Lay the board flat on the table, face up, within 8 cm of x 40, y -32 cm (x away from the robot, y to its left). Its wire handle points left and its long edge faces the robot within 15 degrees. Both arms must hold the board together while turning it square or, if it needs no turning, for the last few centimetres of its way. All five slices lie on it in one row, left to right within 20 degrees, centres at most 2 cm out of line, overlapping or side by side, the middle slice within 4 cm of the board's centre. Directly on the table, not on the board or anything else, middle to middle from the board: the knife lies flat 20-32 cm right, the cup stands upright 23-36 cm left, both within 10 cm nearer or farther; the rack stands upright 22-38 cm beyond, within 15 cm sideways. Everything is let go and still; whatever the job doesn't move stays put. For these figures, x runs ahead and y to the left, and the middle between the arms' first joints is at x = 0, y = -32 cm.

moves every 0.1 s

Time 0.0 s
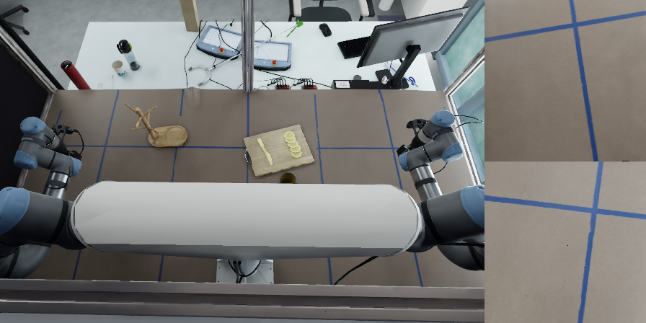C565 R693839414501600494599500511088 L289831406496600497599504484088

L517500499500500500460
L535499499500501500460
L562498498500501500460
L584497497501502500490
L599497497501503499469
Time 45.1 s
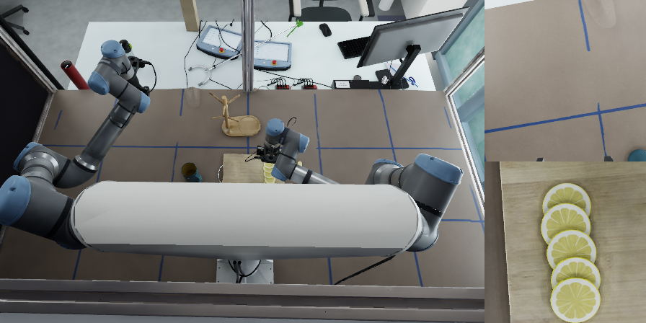C565 R529865426500600500401500512076 L376790464499600500598501483060

L502501500
hold
hold
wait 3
R500513494
R500526488
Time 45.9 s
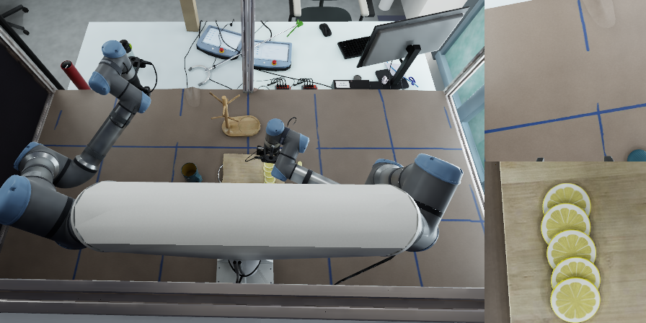C565 R529865426499600500401499512076 L377791464499600500598501482060

R500533488
R501536490
R501531493
R501524496
R501517497
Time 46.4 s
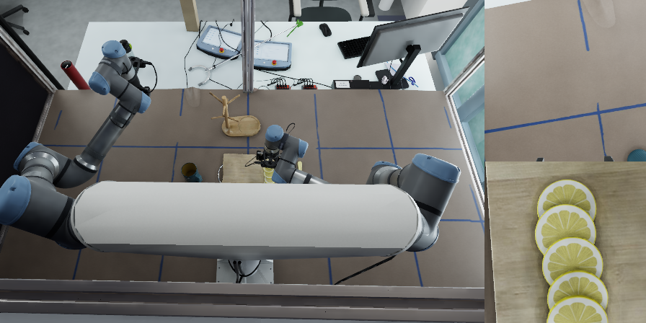C565 R529874423499600500401499512076 L377791464499600500598501482060

R501511498
R501507498
R501504499
R501503499
R501502499
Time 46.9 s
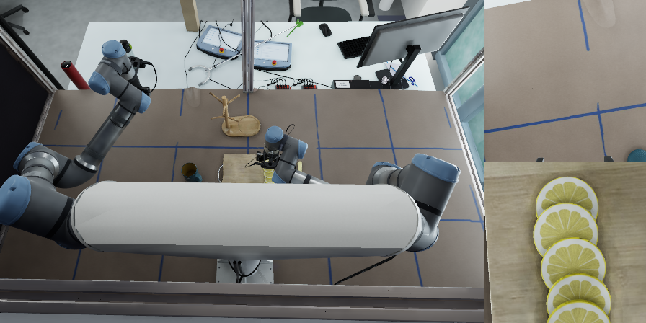C565 R529876423499600500401499512076 L376791464499600500598501482060

hold
hold
hold
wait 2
R500499500500500500468
R500499500500500500468
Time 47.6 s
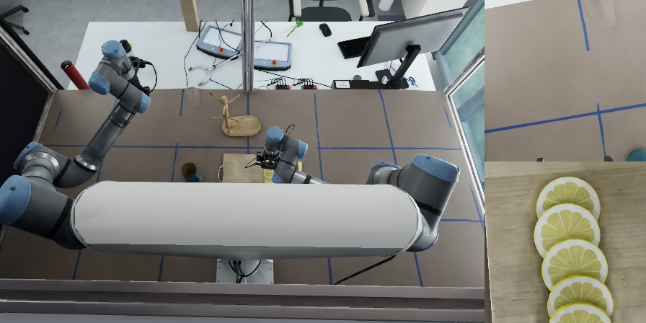C565 R529876423500600500401500512076 L376791464499600500598501482060

R500499500500500500468
hold
R491486497500500500460
R483473494500500500460
R457474485500500500460
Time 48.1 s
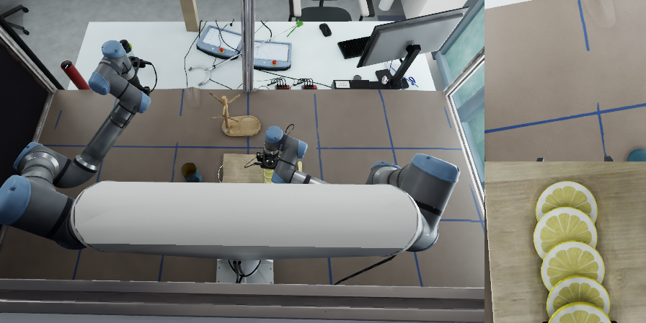C565 R528874422500600500401500512057 L376791464499600500598501482060

R433478477500500500460
R414486469
R402493465
R397497462
R395499461
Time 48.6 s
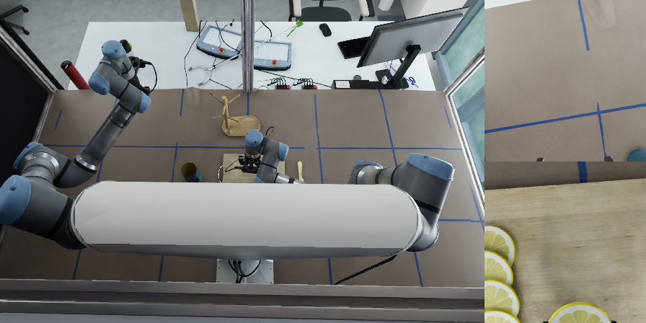C565 R503869414500600500401500512057 L376791464499600500598501482060

R411507467
R428514473
R452518482
R471520489
R484515494
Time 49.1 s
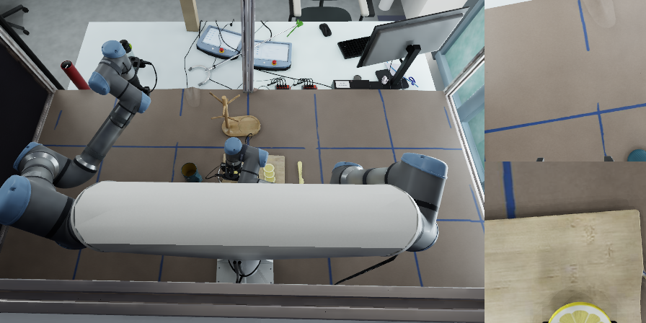C565 R483873407500600500401500512057 L376791464499600500598501482060

R492510497
R495506499
R497503500
R498501500
hold
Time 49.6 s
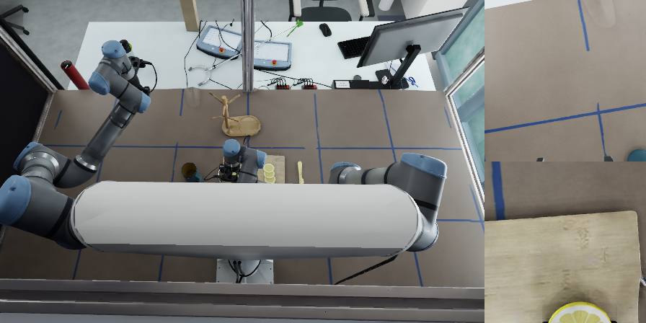C565 R482875406500600500401500512057 L376791464499600500598501482060

hold
hold
hold
R501497500500500500519
R501494500500500500519
R501482500500500500519
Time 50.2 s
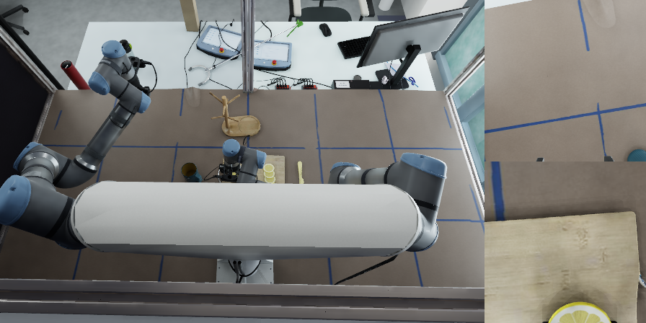C565 R482875406500600500401500512057 L376791464499600500598501482060

R501472500500500500519
R524470506500498500519
R546471512500496500500
R572481518500493500500
R591490523500491500500
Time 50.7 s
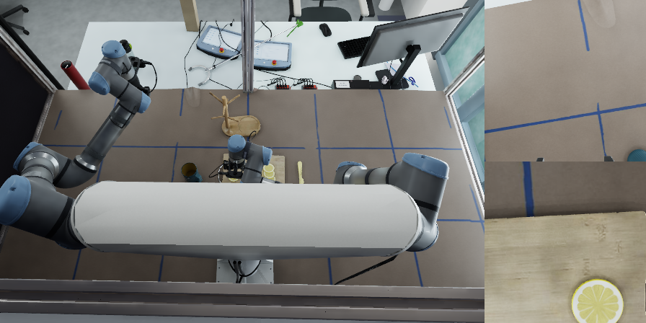C565 R490867408500600500400500509076 L376791464499600500598501482060

R603497525500490500500
R609501526500489500500
R601509524500490500500
R591517521500491500500
R565523515500494500500
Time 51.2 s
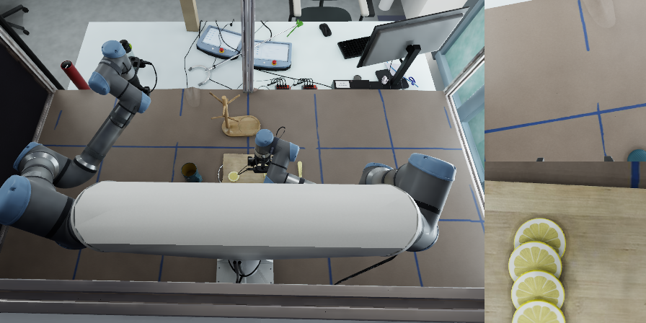C565 R520869415500600500400500499076 L376791464499600500598501482060

R542527510500496500500
R524524506
R513521503
R508515502
R505510501
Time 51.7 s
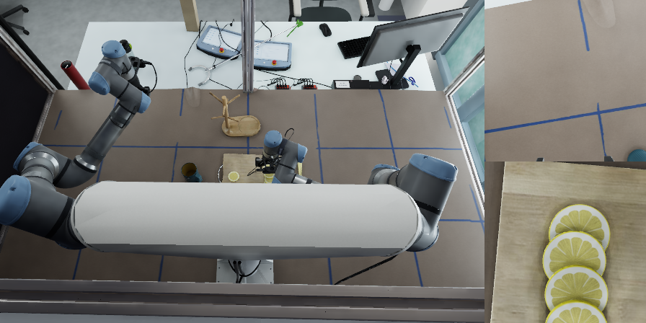C565 R527875417500600500400500496076 L376791464499600500598501482060

R503506500
R502504500
R502503500
hold
hold
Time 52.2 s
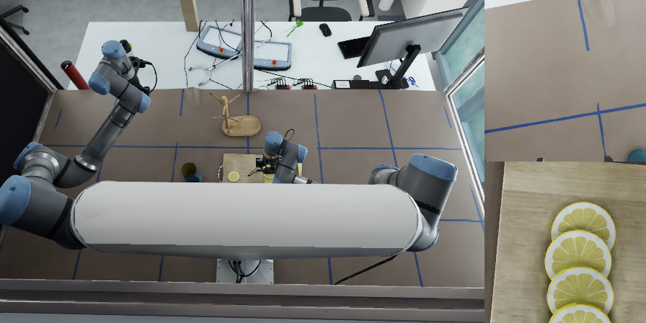C565 R528876417500600500400500496076 L376791464499600500598501482060

hold
hold
hold
R499498500500500500468
R499498500500500500468
R499498500500500500468
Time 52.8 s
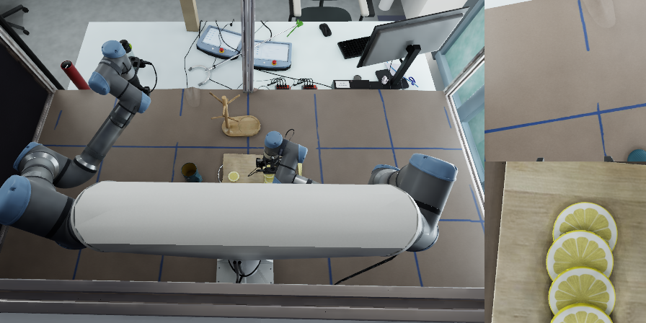C565 R528877417500600500400500496076 L376791464499600500598501482060

R499498500
R495486499501500500460
R491474497501500500460
R470474490501500500460
R451477483500500500460
